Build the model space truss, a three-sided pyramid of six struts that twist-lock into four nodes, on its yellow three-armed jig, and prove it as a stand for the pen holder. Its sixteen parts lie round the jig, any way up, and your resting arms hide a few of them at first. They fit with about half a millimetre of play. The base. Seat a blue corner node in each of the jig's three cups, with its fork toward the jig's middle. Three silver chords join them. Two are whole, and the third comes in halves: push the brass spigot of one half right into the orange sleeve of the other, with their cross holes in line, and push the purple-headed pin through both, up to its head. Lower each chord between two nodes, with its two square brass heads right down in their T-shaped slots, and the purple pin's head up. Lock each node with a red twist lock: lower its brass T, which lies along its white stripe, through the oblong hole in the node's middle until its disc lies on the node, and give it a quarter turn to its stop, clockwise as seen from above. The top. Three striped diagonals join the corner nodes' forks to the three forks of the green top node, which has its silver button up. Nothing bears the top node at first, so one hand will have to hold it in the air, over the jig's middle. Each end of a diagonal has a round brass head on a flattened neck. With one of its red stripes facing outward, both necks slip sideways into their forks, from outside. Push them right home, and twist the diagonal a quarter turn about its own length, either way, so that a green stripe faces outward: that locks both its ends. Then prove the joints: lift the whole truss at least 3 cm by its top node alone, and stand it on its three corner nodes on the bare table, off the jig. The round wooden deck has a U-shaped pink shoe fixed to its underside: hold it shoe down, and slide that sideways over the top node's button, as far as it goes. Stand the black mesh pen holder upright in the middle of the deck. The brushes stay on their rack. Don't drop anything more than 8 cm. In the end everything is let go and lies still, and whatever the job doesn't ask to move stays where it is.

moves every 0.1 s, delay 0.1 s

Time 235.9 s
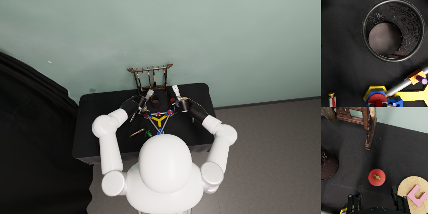C564 R527800410480579558595500532057e592728314 L467806382506599512591499459018e429701316

hold
L500500499500508501490
L500500500500515501490
L500500500500517500490
L499500500500517500490
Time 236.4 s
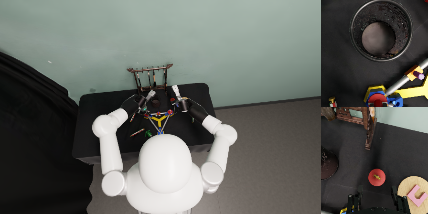C564 R527800410480579558595500532057e592728314 L466806382508599511582500443018e429701316

L499500499500517500490
L500500499500518501490
L499500500500518501490e499504500
L499500500500517500490e497507500
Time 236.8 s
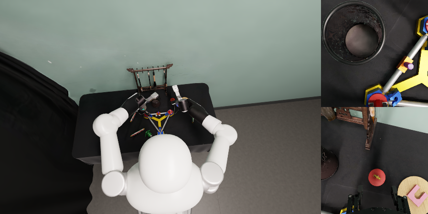C564 R527800410480579558595500532057e592728314 L466806382509599508561501421018e431699316

L500500500499516499490
L500500500499517500490
L500500500500517500490e499505500
L500500500500517500490e495507499
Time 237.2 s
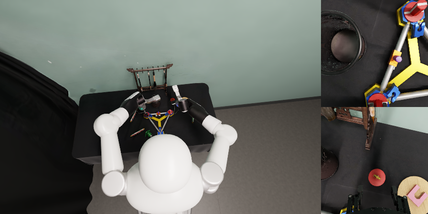C564 R527800410480579558595500532057e592728314 L466806382511599505538500407018e431701317

L501500500500516499490
L500500500500517500490
L500500500500518500490
L500500500500518500490e498508500
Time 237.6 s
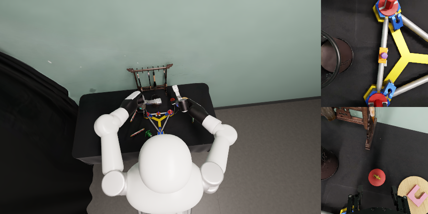C564 R527800410480579558595500532057e592728314 L467806382513599502516500401018e431702317

L499500500500517500490e497510500
L501500499500516499490
L500500500500517500490
L500500500500517500490
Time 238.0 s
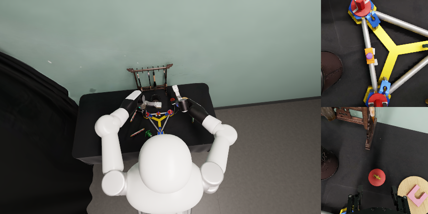C564 R527800410480579558595500532057e592728314 L466806382513599499489500401018e432704317

L500500500500517500490
L500500500500517500490e503509500
L500500500500517500490e503510500
L501500500500517499490
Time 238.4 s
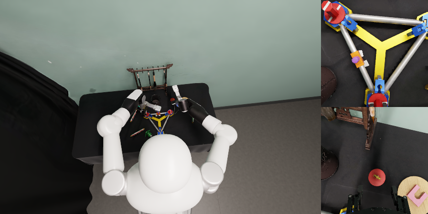C564 R527800410480579558595500532057e592728314 L466806382512599496463500407018e434706317

L501500500500510500490
hold
hold
hold
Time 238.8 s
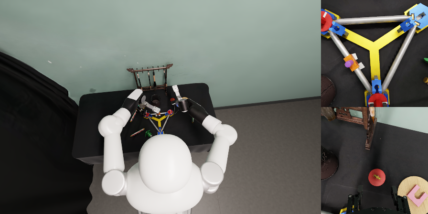C564 R527800410480579558595500532057e590729314 L466806382511599495456500410018e434707317

hold
R498507506500501500500 L500500500500500500514
R496515512500502500500 L500500500500500500508
R495517510 L500491501500500500506
R497514508 L499484501
R498511507 L498481502
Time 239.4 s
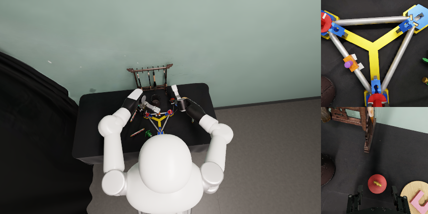C564 R526806415481579559595500531057e586730316 L466803382511599494455500411025e434706317

R499507503 L499488502
R499505502 L500490502
R500505503 L500490501
R499505503 L500489501
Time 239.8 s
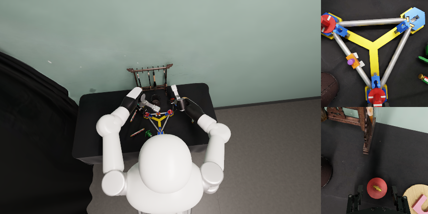C564 R525808416481579559595500531057e583731316 L466800382511599495455500411025e433703317

R499505503 L499490501
R499505503 L499491501
R499505503 L500491501
R499504502 L500491501
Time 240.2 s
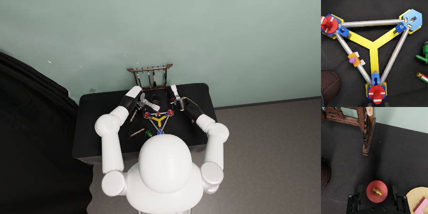C564 R525810417481579559595500531057e581731317 L466796382511599495455500411025e432701317

R499503501 L500494501
L500497501
hold
hold
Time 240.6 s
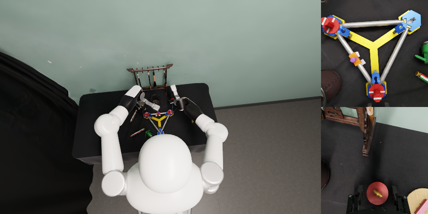C564 R525810417481579559595500531057e580731317 L466795382511599495455500410025e429699316

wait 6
R500500500500501500460 L501493495500498494507
R500500500500501500460 L503487490501495488507
R499499500500500500460 L500483489502494486505
R499499500500500500460 L501483488502495486500
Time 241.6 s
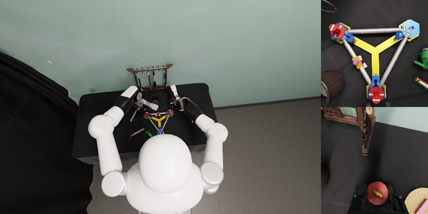C564 R525810417481579559595500530041e581731317 L467791379525597497461508408031e422697313

R498484498499500502460 L500485489501495487500
R496470495498500503460 L500488490501495488500
R498468499500500503490 L500492493501496491500
R493478490497499509490 L501493491501496490500
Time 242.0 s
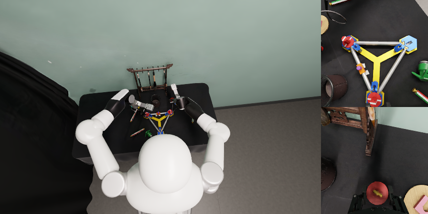C564 R523802415477579556595506531041e585729316 L468786375543590502470516406032e408695306

R487486480493499515490 L503493489502495487500
R487488477493499517490 L501494488501495486500
R486490475493499517490 L501496487501495486500
R486490475492499517490 L501498487501494486500
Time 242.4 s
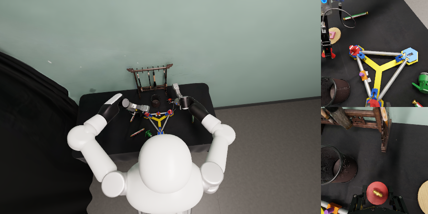C564 R517797406459578548591529530041e591729313 L469783371558581508480524405032e400697300

R486490476492498516490 L501499486501494486500
R486490476492498516490 L501499487501495486500
R486490475492499517490e513511487 L501500487501495486500
R486490475492499517490e512513486 L501501487501494486500
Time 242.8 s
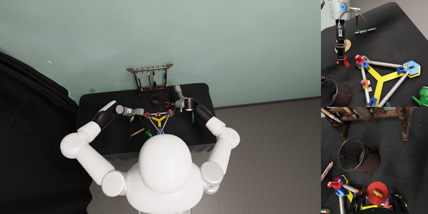C564 R510792395437569536578557527041e598732308 L470782366574565517495530405032e391702292

R485491475492499517490 L501502486500495486500
R485491475492499517490 L501502486500495486500
R485491475492499517490 L501502487501494486500
R486491475492499516490 L501502486501494486500
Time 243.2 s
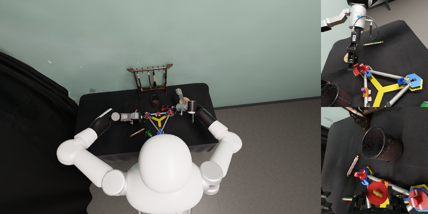C564 R504788385422556528562576521041e601736304 L471781362583550523507532405032e386706286

R486491475492498516490 L501502486500495486500
R486492475492498517490 L501502486500495486500
R486493475492499517490 L501503486501494486500e494517487
R485494474492499517490 L502503486501494486500
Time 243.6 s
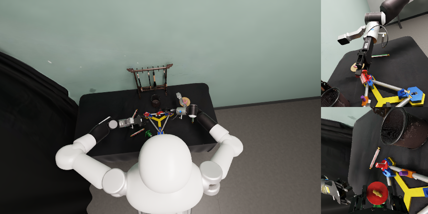C564 R497783374409535519538592511041e603741300 L472780356590528533523531408032e384712280

R485494474492499517490 L502504485500495486500
R485496474491499516490 L502503485500495486500
R485497475491498516490e494522486 L501503487500495486500
R490499484495498510490e494518490 L500504491500497493500
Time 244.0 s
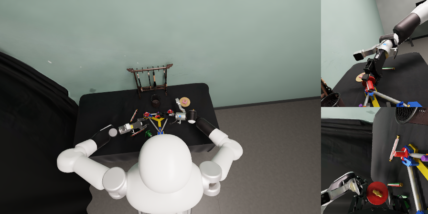C564 R491780364403517514517598501041e603745296 L473780352592511539535527410032e383717278

R492502487496500509490 L500505493500497494500
R492499487495500510490 L501500492501497491500
R490502484494499510490 L501504490500497492500
R494502491497499506490 L501503495500498496500
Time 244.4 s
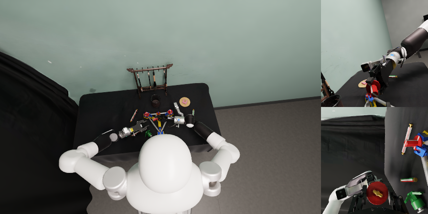C564 R488780359401504513503600494041e601751292 L473780349590500543542524413032e384722277

R496503492498500504490 L501503496500499496500
R496501493497500505490e495511492 L501501496500499495500e501512494
R495501491497499505490e493512492 L501503495499499496500e500512492
R495500493498500505490 L499503496500498497500
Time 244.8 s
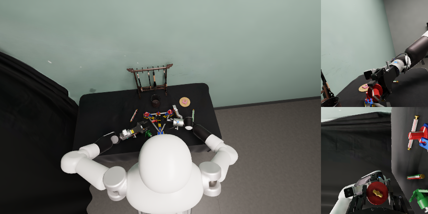C564 R486780356401498512497600491041e599754291 L474780348589495545544522413032e384725276

R496501494498500504490 L499502496500498497500
R496501494498500504490 L500502497500498496500
R496500494498499504490 L501502496500499496500
R498501496498499502490 L501502497
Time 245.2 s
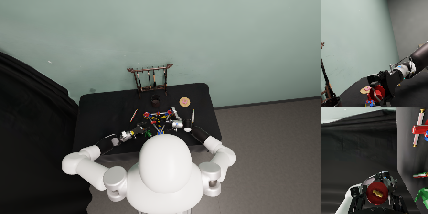C564 R485779353401492511490599487041e597757289 L473780346588490547548520414032e385727275

R499502499 Le499505494
Le499505494
L499502499
L500502499
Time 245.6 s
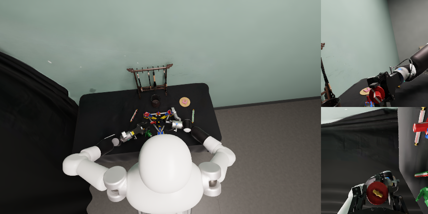C564 R485779353401492511490599487041e597757289 L474780346588489547548520414032e385728274

hold
hold
hold
L507500503501500501500
L513499506502500501500
